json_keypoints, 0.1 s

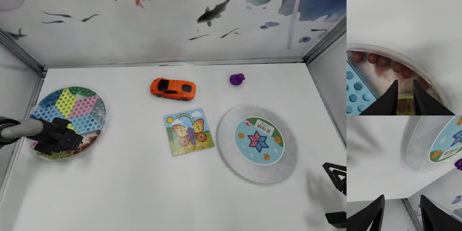R 377 -460 86, 69 7 -72, 39 80 46, 44. L 469 300 31, -11 -32 -94, -95 32 0, 18. Camera 350 -4 551, 39 -2 -92, -1 -100 1
{"right": {"points": [293.7, -468.7, 171.5, 364.6, -485.4, 71.0, 389.3, -434.5, 100.2]}, "left": {"points": [482.9, 338.8, 144.1, 451.5, 306.3, 31.3, 487.3, 294.0, 31.2]}}

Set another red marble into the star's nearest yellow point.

{"right": {"points": [293.4, -468.6, 171.3, 364.0, -485.9, 70.4, 389.4, -433.8, 100.2]}, "left": {"points": [482.9, 334.3, 138.1, 452.1, 301.6, 25.3, 487.2, 289.5, 25.3]}}
